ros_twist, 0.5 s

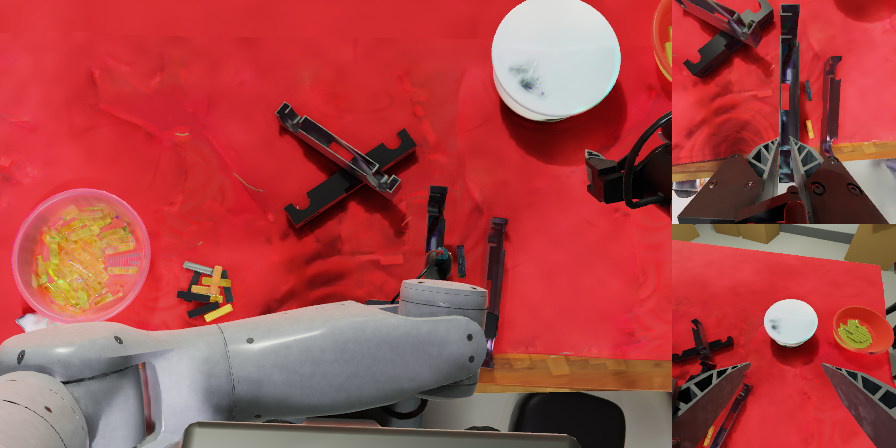R 361 -290 215, 56 17 -81, 27 -96 -2, 82. L 180 -88 97, 17 -4 -98, -7 -100 2, 12. Camera 98 14 1086, 19 1 -98, 4 -100 0

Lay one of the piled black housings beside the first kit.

right_twist: {linear: {x: 0.000, y: 0.000, z: 0.000}, angular: {x: 0.00, y: 0.00, z: 0.00}}
right_gripper: {position: 0.082}
left_twist: {linear: {x: -0.019, y: -0.012, z: -0.037}, angular: {x: 0.04, y: -0.02, z: -0.02}}
left_gripper: {position: 0.000}
